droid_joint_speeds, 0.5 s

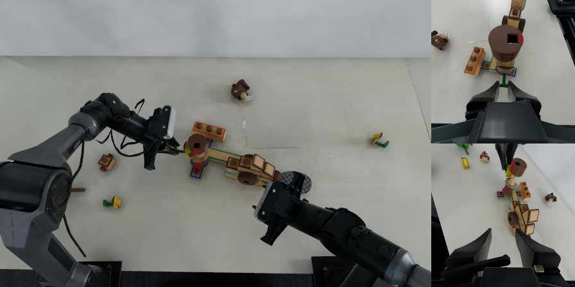R joints 47 59 -24 3 18 -22, 180 -105 150, 45 47 -76, 85 -47 22, 45. L joints -10 108 -66 -43 58 111, 325 118 108, -5 -57 -82, -100 6 1, 15. Camera 2 2 849, 42 1 -91, 1 -100 0

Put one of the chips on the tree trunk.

[0.00, 0.00, 0.00, 0.00, 0.00, 0.00, 0.55, -0.05, 0.00, 0.00, 0.03, -0.03, -0.04, 1.00]
